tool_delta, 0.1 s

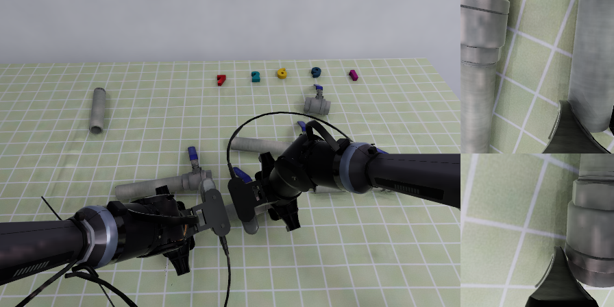R 67 528 298, -12 95 30, -32 -33 89, 43. L -111 524 235, -8 91 42, 29 42 -86, 32. Camera 551, -2 78 62, 100 2 0

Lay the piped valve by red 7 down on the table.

R502510503497502500488 L508499503505505496489
